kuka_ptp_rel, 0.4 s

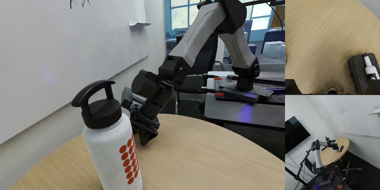R joints -9 131 89 -10 15 18, 516 -109 13, 54 -34 -77, -53 -85 1, 44. Camera 710 212 354, -50 -75 -42, -79 60 -12

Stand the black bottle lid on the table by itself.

PTP_REL {A1 0.05, A2 -7.74, A3 -3.60, A4 5.62, A5 -4.18, A6 -7.42}
GRIP(43.3)
